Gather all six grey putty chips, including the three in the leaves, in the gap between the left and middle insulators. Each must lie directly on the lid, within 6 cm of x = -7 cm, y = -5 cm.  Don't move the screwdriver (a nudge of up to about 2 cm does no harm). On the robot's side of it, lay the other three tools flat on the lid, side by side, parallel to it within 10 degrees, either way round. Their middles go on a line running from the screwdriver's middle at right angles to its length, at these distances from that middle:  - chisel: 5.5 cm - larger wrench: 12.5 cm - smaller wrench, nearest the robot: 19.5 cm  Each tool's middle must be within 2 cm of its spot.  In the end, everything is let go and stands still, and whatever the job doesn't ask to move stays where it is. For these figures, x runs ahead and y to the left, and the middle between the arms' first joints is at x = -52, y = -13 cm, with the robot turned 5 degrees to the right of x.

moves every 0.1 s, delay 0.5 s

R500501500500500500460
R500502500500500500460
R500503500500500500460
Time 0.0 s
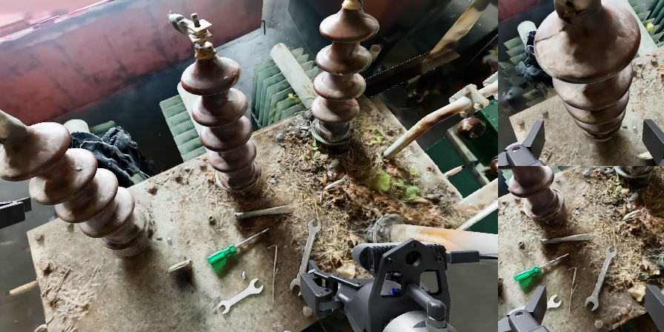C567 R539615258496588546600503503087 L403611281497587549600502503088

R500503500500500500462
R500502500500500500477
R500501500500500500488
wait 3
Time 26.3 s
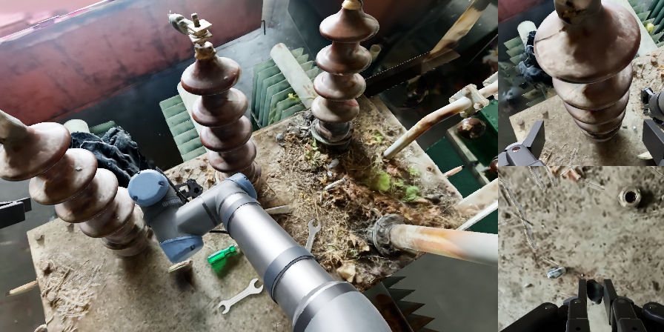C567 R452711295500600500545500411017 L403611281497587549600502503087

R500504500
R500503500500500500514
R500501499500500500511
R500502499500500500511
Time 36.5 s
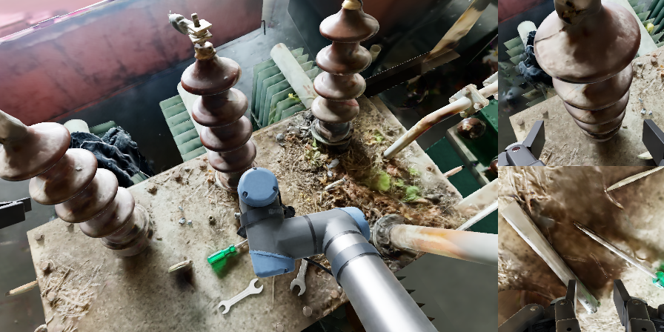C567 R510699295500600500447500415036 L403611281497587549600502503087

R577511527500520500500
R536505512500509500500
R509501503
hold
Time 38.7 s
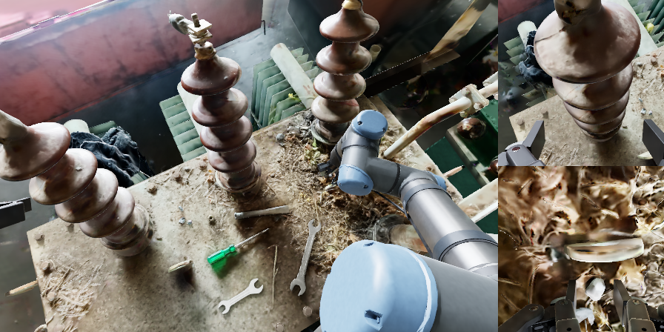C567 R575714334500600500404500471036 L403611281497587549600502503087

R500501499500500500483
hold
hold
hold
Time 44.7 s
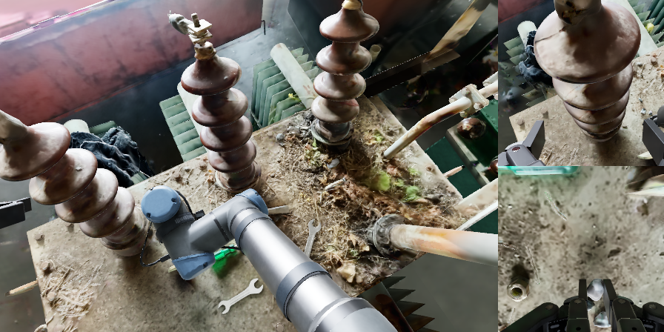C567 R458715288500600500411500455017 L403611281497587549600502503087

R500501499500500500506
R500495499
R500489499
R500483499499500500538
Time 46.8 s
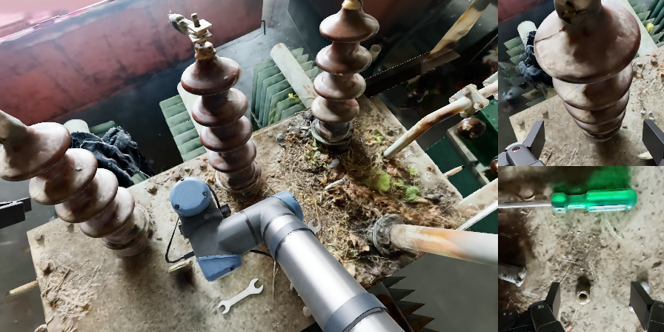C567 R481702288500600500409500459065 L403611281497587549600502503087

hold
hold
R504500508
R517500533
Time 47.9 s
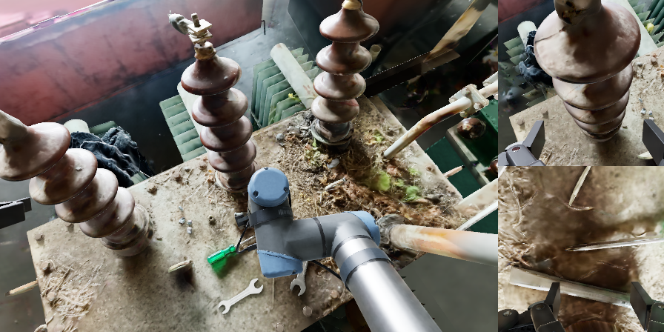C567 R516699296500600500407500463065 L403611281497587549600502503087

R606520557
R570515531
R533507513
R508502503
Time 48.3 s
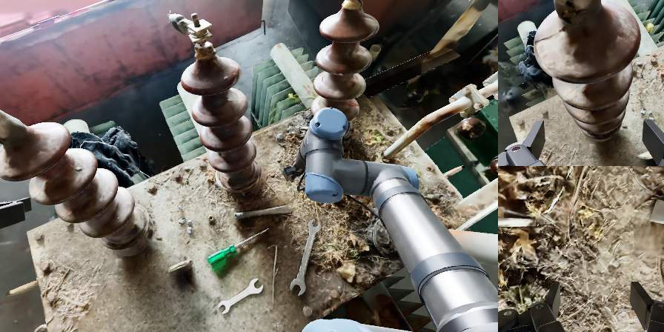C567 R547703329500600500408500460065 L403611281497587549600502503087

hold
hold
hold
R500506500
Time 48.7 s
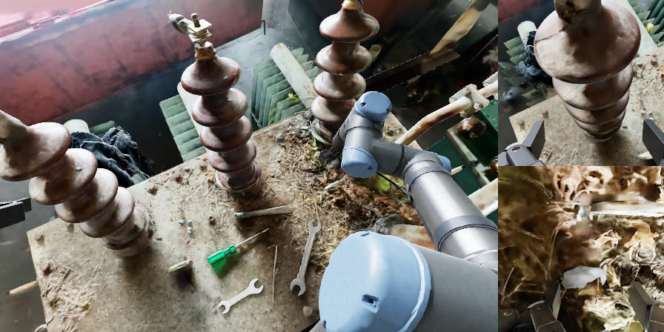C567 R577708344500600500409500459065 L403611281497587549600502503087

R500511500
R501511500
R500510500
R500511500
R500510499
R500508499
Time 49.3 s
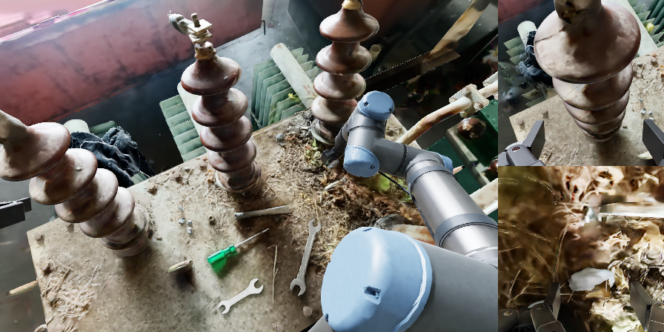C567 R578709344500600500409500459065 L403611281497587549600502503087

R500507499
R500507500
R500506499
R500504499500500500460
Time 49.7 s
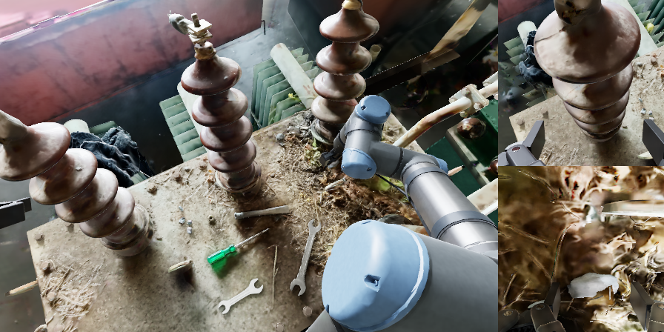C567 R578713344500600500409500459065 L403611281497587549600502503087

R500502499500500500460
R500502499500500500460
R500501495499500500460
R500501497499500500460
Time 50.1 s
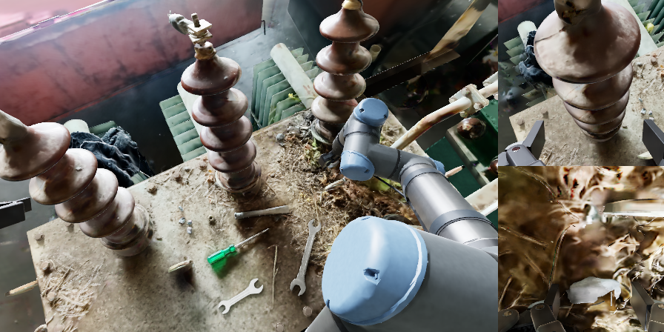C567 R578715344500600500409500459065 L403611281497587549600502503087

R500500500500500500460
R500500500500500500460
hold
hold
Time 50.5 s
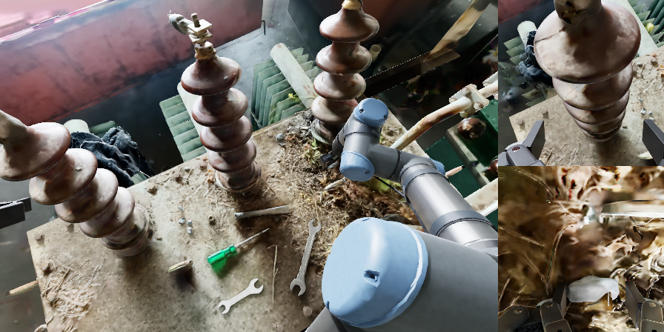C567 R578715344500600500409500459054 L403611281497587549600502503087

hold
R501494500
R501488501
R501488501
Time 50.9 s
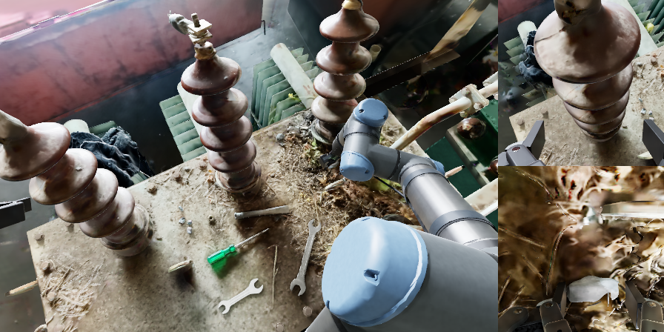C567 R578715344500600500409500459054 L403611281497587549600502503087

R501487501
R501486500
R501482501
R501488501
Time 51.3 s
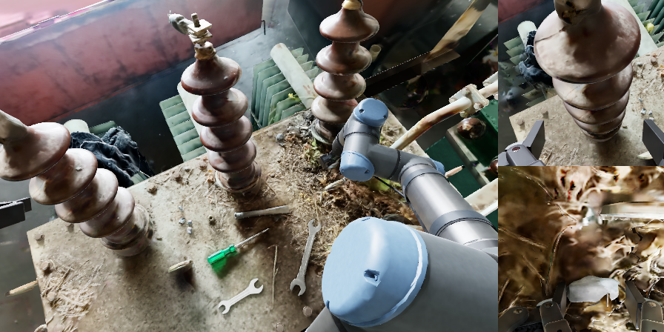C567 R578714344500600500409500459054 L403611281497587549600502503087

R501494501
hold
hold
hold
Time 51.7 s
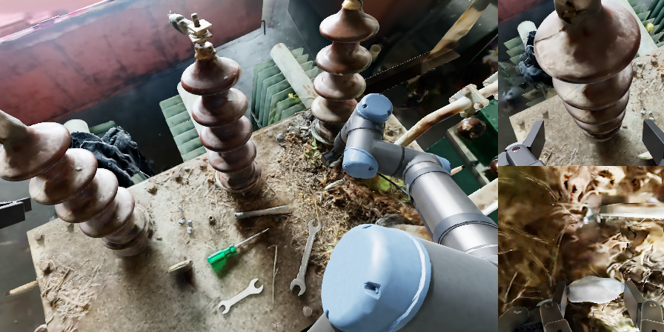C567 R578710344500600500409500459054 L403611281497587549600502503087

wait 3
R498499499
R494496496500503500490
R486493492500506500490
R478491487500509500490
R472488482500511500490
R467486478499513500490
R463484473499516500490
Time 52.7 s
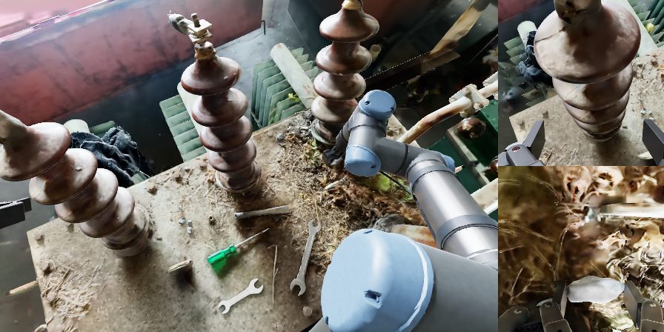C567 R578707344500600500409500459054 L403611281497587549600502503087

R460483469499518500490
R458482464500520500490
R456483461500520500490
R456484457500521500490
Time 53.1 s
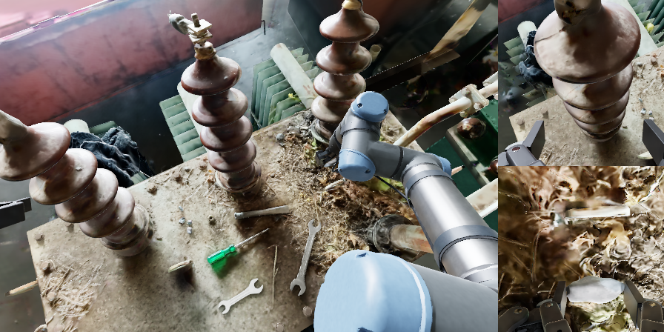C567 R570703340500600501405500470054 L403611281497587549600502503087

R457485454500522500490
R458486452499523500490
R460488450499523500490
R463491449499523500490
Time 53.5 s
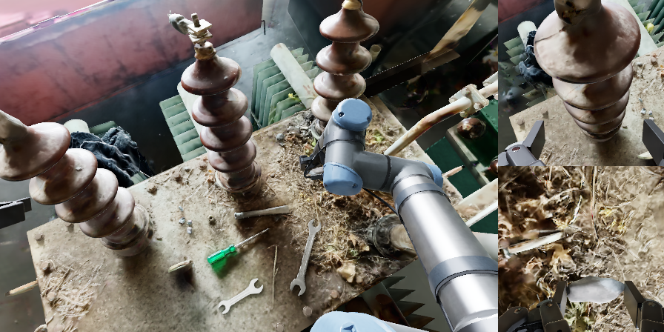C567 R556697329500600500400500492054 L403611281497587549600502503087

R467493448500523500490
R470495450500522500490
R474496451500520500490
R477498454499519500490
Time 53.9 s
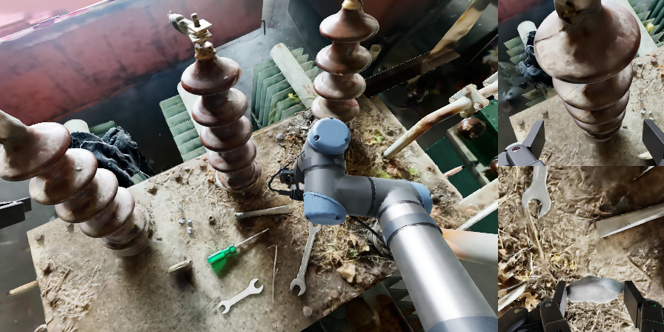C567 R540691313500600500402500520054 L403611281497587549600502503087

R480500457499517500490
R483501462499516500490
R487502467500513500490
R490502473500511500490
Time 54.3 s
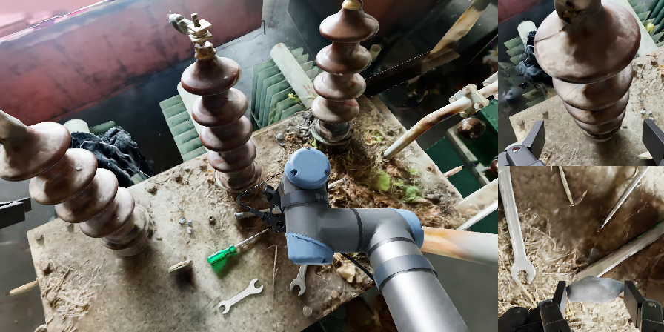C567 R528688295500600500411500546054 L403611281497587549600502503087

R493502479500508500490
R496502487500505500490
R499502493
R500502497
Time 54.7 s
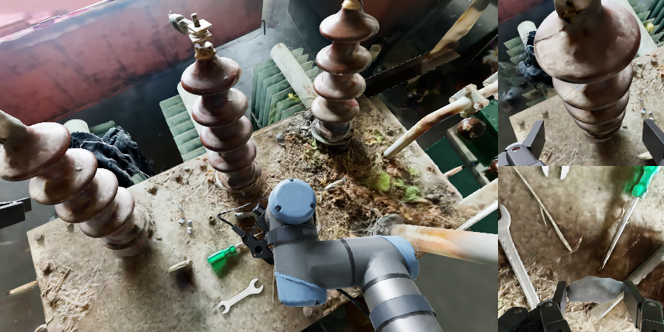C567 R521687280500600500423500564054 L403611281497587549600502503087

hold
hold
hold
hold
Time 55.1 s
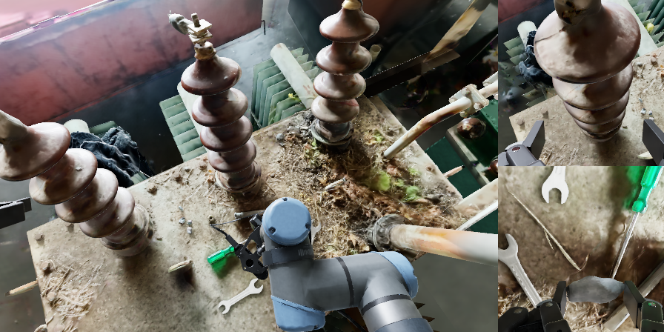C567 R519687274500600500430500571054 L403611281497587549600502503087

R496500504
R487501513499503500490
R474502528500506500490
R459506540500509500490
R444512548500510500490
R431520549500511500490
R422529547500512500490
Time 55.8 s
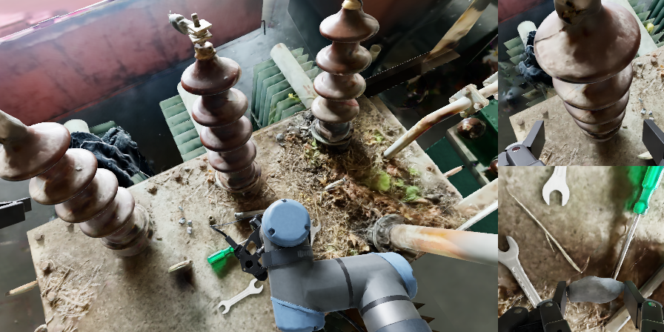C567 R518688274500600500430500571054 L403611281497587549600502503087

R418537539500512500490
R419542531500511500490
R426542521500509500490
R441536513500507500490
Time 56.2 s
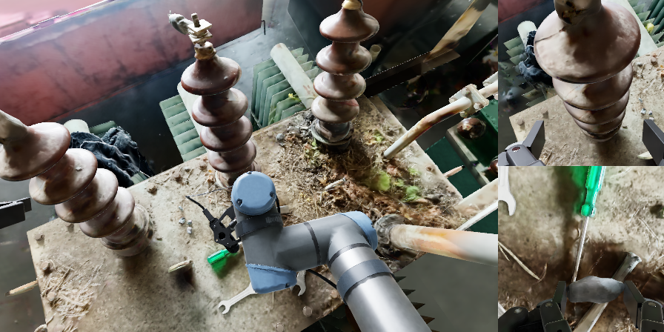C567 R502691288500600500438500579054 L403611281497587549600502503087

R462524507500505500490
R483511503
R495503501
R500500501
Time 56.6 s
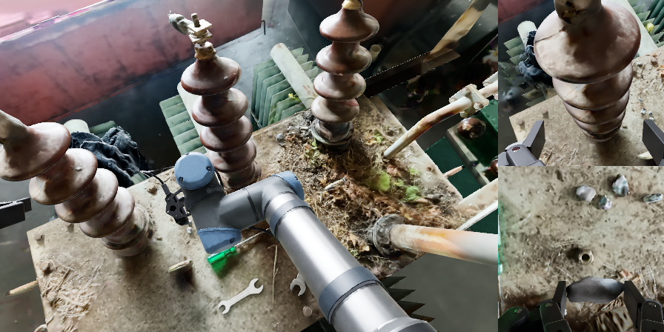C567 R474704302500600500450500587054 L403611281497587549600502503087

hold
hold
R500503500
R500507500
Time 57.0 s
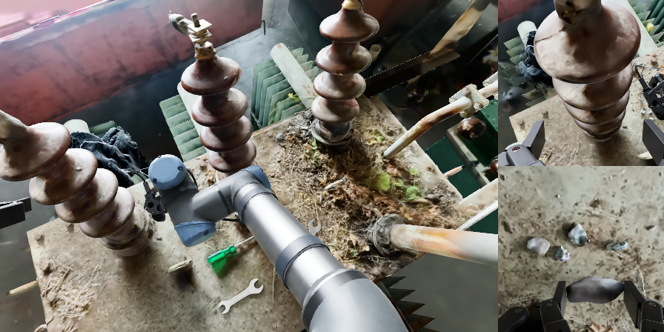C567 R461712304500600500455500589054 L403611281497587549600502503087

R500509500
R500509500
R500508500
R500507500
R501505499
R501503499
R501502499500500500514
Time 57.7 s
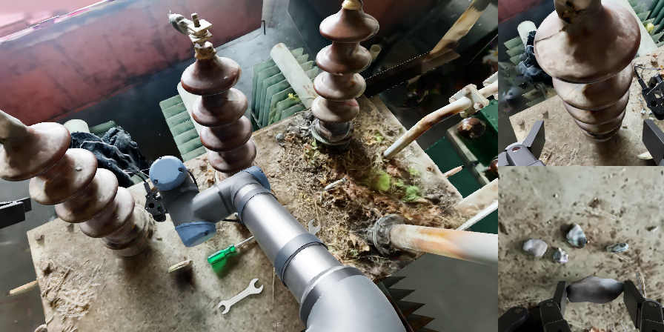C567 R461714304500600500455500589054 L403611281497587549600502503087

R500501500500500500511
R500501500500500500511
R500501500500500500509
R500494500
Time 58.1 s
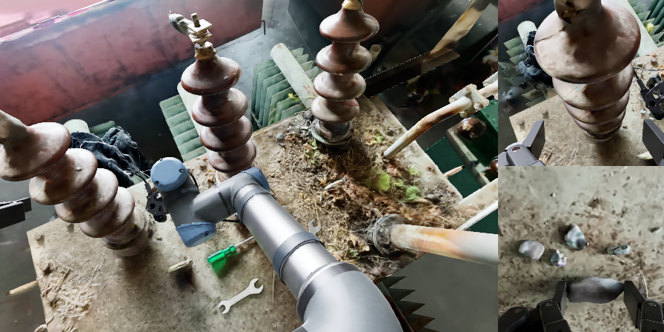C567 R461716305500600500455500589054 L403611281497587549600502503087

R500488500
R500483500500500500476
R500481501500500500476
R500481501500500500476
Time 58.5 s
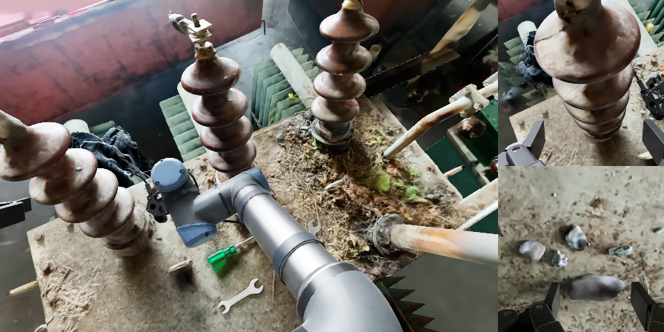C567 R461716304500600500455500589066 L403611281497587549600502503087

R500487501500500500490
R499494501
hold
hold
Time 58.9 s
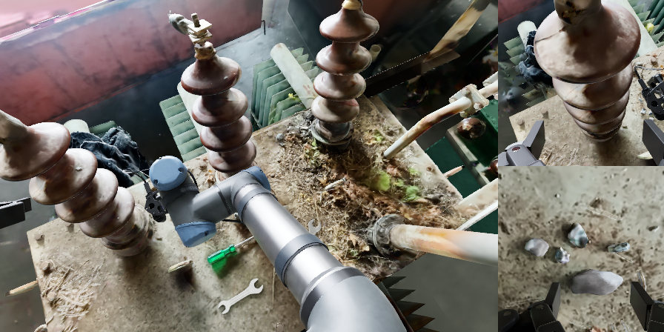C567 R461713304500600500455500589058 L403611281497587549600502503087

hold
R505496500
R520488499500503500500
R542477496500506500500
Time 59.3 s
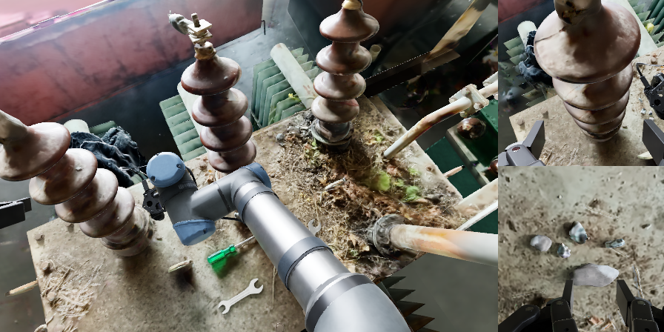C567 R461709304500600500455500589041 L403611281497587549600502503087

R564468491500510500500
R579464483500512500500
R588464473500514500500
R591467462500515500500
R590473453500516500500
R583482446500516500500
R572491442500516500500
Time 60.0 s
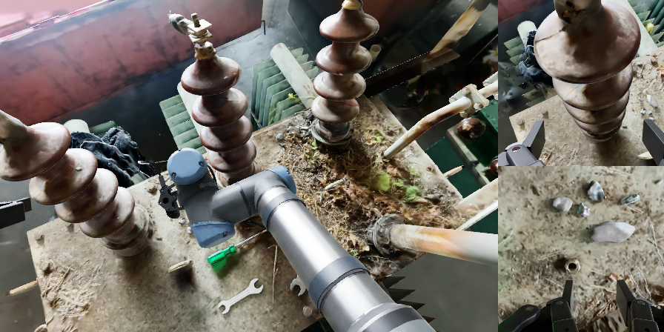C567 R477701302500600500463501593041 L403611281497587549600502503087

R560499441500515500500
R548505445500513500500
R535509453500511500500
R524510464500509500500
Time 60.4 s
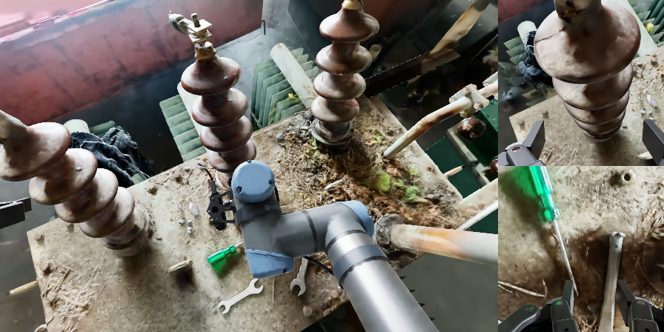C567 R509689288500600499481501598041 L403611281497587549600502503087

R513508477500506500500
R506504490
R501501497
hold
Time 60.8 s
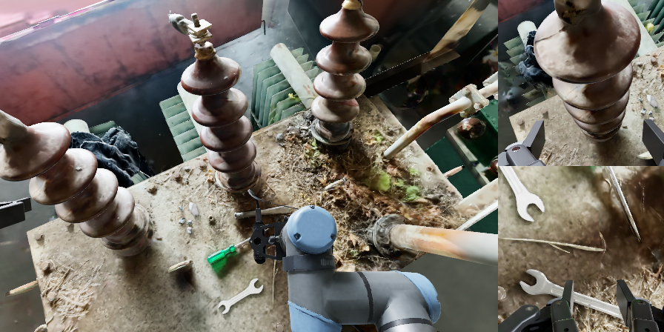C567 R530689268500600500500500600041 L403611281497587549600502503087

hold
hold
R500499503
R501494514
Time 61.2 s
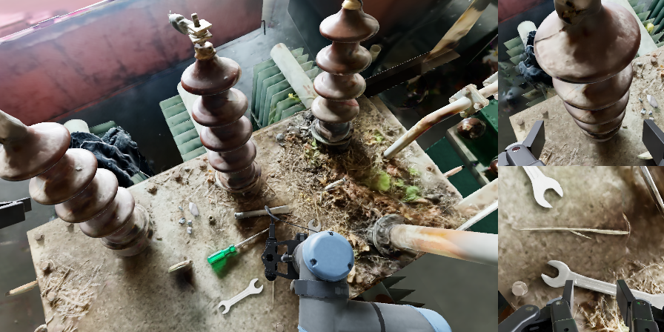C567 R535691260500600500506500600041 L403611281497587549600502503087

R502487531500499500500
R502480550501498500500
R502478565500497500500
R502479580500497500500
R502485591500497500500
R501492599500497500500
R500501605500497500500
